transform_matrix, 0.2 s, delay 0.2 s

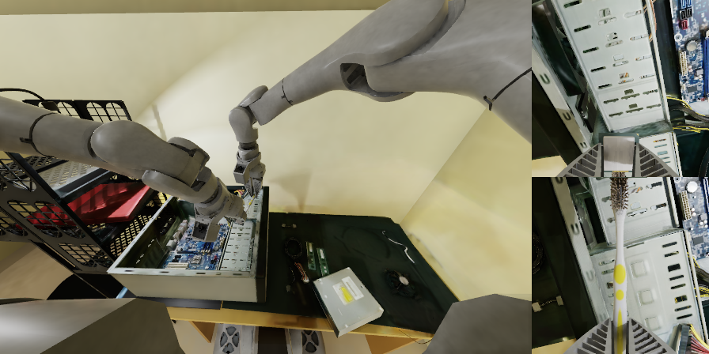R 390 68 254, 13 -4 -99, 31 95 0, 11. L 249 114 260, 46 -15 -87, 31 95 0, 26. Base. Camera -116 23 676, 84 -1 -55, -1 -100 0
right matrix: -0.940 0.314 0.132 0.390 0.311 0.949 -0.042 0.068 -0.138 0.002 -0.990 0.254; gripper: 0.011
left matrix: -0.829 0.313 0.464 0.249 0.274 0.950 -0.150 0.114 -0.487 0.003 -0.873 0.260; gripper: 0.026
base: 0.000 0.000 0.000

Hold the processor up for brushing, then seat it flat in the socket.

right matrix: -0.942 0.310 0.127 0.372 0.307 0.951 -0.040 0.074 -0.133 0.001 -0.991 0.240; gripper: 0.005
left matrix: -0.828 0.313 0.465 0.249 0.275 0.950 -0.150 0.114 -0.488 0.003 -0.873 0.260; gripper: 0.023
